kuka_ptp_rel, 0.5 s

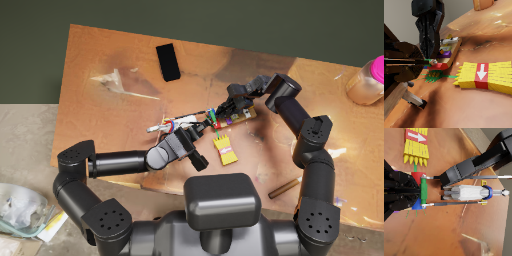R joints -67 -22 88 -38 -28 -19 71, 500 -75 66, -20 61 -77, 95 31 0, 8. L joints -57 44 -99 -115 -51 29 -30, 453 -19 100, 60 -50 -63, -21 66 -72, 10. Camera 13 58 1315, 32 -1 -95, -1 -100 1

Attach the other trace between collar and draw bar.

R: PTP_REL {A1 0.06, A2 0.14, A3 -0.01, A4 0.26, A5 -0.03, A6 -0.19, A7 0.08}
R: GRIP(0.0)
L: PTP_REL {A1 5.38, A2 2.91, A3 -0.01, A4 4.80, A5 3.99, A6 -1.87, A7 22.19}
L: GRIP(0.0)
